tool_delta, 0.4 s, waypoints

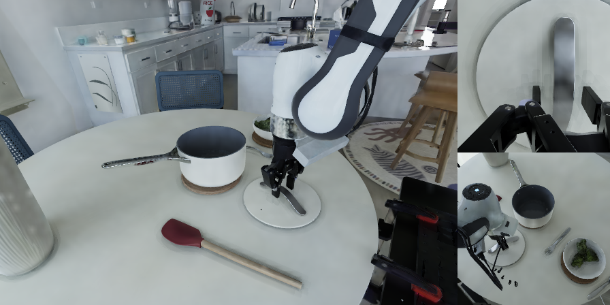R 133 407 489, 1 100 0, -82 1 -57, 48. Camera 445, -1 51 86, 100 2 0

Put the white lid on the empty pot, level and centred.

R498502507499500499501
